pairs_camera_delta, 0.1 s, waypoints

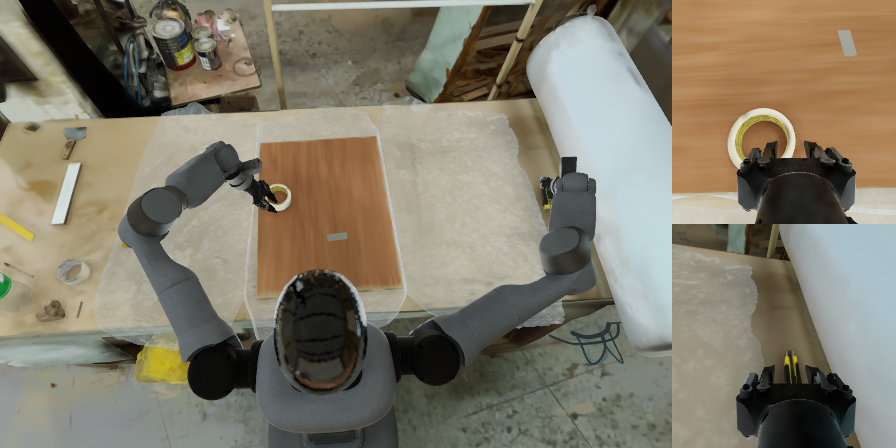R 754 -154 1351, 30 -20 93, 95 1 -31, 46. L -216 -64 1372, 42 42 80, 6 87 -48, 41. Camera 1209, 0 -49 -87

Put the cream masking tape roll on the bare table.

R: position x=+0 y=-1 z=+0 rotation rx=+0.2 ry=-0.3 rz=+0.1 grip=-1 | L: position x=+5 y=+2 z=+5 rotation rx=+0.0 ry=+0.1 rz=+0.0 grip=-41
